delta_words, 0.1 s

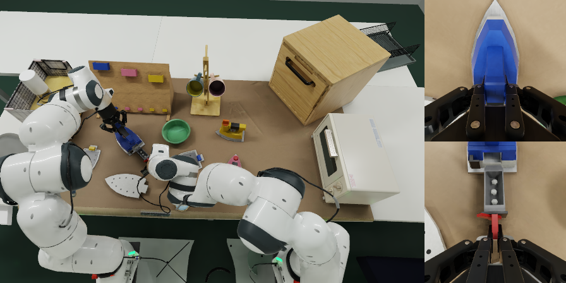R -278 1015 434, -39 82 42, 72 -2 69, 8. L -433 977 587, 24 94 -23, 71 0 71, 25. Camera 1046, 1 88 48, 100 -1 0

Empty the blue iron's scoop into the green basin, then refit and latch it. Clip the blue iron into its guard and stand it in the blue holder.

R right 1 up 4 near 5 ccw 1 tipleft 1 close 8 L right 1 down 7 near 5 tipnear 1 close 25
